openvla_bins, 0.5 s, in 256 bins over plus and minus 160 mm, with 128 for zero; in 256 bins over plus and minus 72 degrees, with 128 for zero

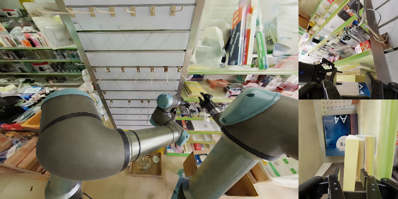R 436 -31 820, -18 -66 73, -8 75 66, 43. L 265 15 726, 62 2 78, -68 -48 55, 60. Camera 594, -1 -75 -67

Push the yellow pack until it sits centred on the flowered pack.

129 122 122 128 135 129 126 128 128 128 128 128 128 174
